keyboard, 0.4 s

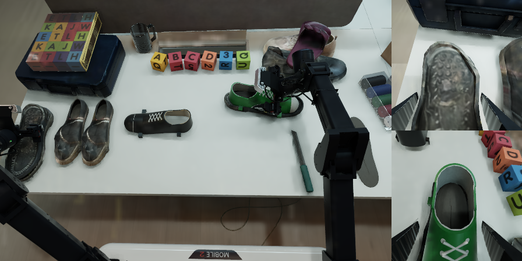R 160 795 550, -73 66 20, 14 -14 98, 86. L -629 803 458, 3 67 74, 100 -1 -4, 87. Camera 853, -6 88 47, 100 6 0

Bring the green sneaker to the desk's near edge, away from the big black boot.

R> w1 x41 L> r1 w1
